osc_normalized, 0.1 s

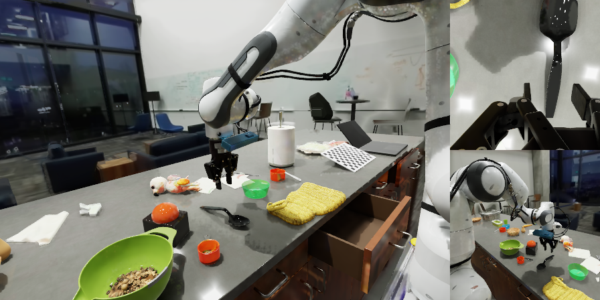R 557 33 121, 3 -3 -100, -7 100 -3, 48. Camera 15 488 410, 73 -64 -23, -67 -74 -7

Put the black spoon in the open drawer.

[0.000, 0.000, 0.000, -0.002, -0.011, 0.000, -0.08]
